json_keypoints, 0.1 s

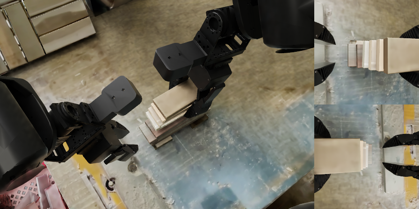R 388 -142 94, -2 32 -95, 100 6 0, 47. L 380 0 57, 3 -45 -89, -100 -6 0, 33. Camera 158 46 670, 40 -21 -89, -47 -88 0
{"right": {"points": [389.9, -180.2, 208.1, 354.4, -143.8, 94.3, 421.6, -139.6, 94.6]}, "left": {"points": [377.3, 54.3, 164.2, 353.9, -1.7, 57.4, 406.8, 1.4, 57.3]}}

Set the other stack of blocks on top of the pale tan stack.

{"right": {"points": [389.4, -171.7, 191.3, 359.4, -135.0, 77.7, 414.2, -131.7, 77.5]}, "left": {"points": [377.2, 54.4, 164.1, 363.7, -0.9, 57.2, 396.9, 1.0, 57.2]}}
